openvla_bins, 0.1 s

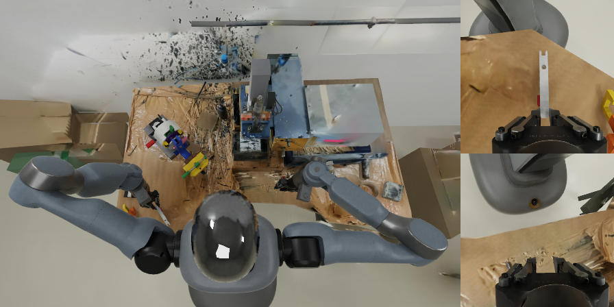R 222 163 1202, -31 30 90, -92 -33 -21, 27. L -345 257 1236, 14 56 81, -81 54 -23, 14. Camera 1283, -1 -36 -93

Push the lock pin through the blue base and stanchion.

133 126 130 133 132 120 66 128 128 128 128 128 128 0
